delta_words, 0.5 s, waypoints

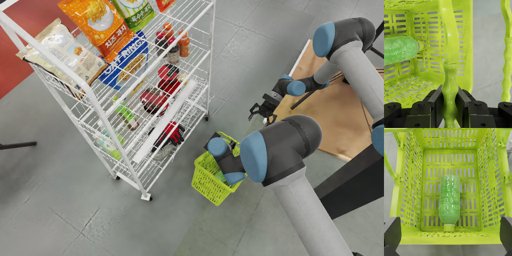R 353 1266 761, -55 50 -67, -77 0 64, 85. L 178 1209 557, 28 91 31, 61 -42 67, 8. Camera 1620, 0 86 50, 100 0 0

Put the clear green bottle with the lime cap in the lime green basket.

R right 0 tipaway 0 close 1 L left 38 down 55 near 49 tipaway 0 close 8
